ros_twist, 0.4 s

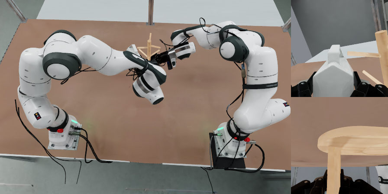R 484 17 67, -14 90 -41, -99 -15 0, 25. L 395 95 244, 90 41 -10, 37 -88 -28, 70. Camera -296 -1 1087, 44 2 -90, 5 -100 0

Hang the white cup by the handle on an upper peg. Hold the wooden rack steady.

right_twist: {linear: {x: 0.000, y: 0.000, z: 0.000}, angular: {x: 0.00, y: 0.00, z: 0.00}}
right_gripper: {position: 0.000}
left_twist: {linear: {x: 0.015, y: -0.054, z: -0.012}, angular: {x: 0.03, y: 0.05, z: 0.02}}
left_gripper: {position: 0.030}
